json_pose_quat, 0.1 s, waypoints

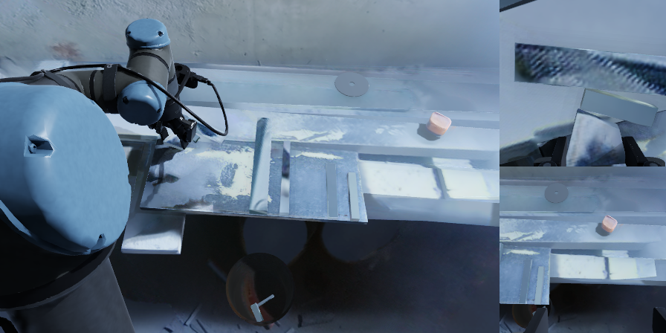R 379 -360 421, 47 -1 -88, -1 -100 1, 88. L 593 228 48, -3 1 -100, -34 -94 0, 53. Camera 73 -2 762, 53 4 -85, 5 -100 -2
{"right": {"position": [0.379, -0.360, 0.421], "rotation": [0.006, 0.970, -0.003, 0.243], "gripper": 0.088}, "left": {"position": [0.593, 0.228, 0.048], "rotation": [0.004, -0.984, 0.175, 0.014], "gripper": 0.053}}

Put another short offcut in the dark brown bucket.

{"left": {"position": [0.593, 0.228, 0.073], "rotation": [0.003, -0.984, 0.175, 0.015], "gripper": 0.013}}
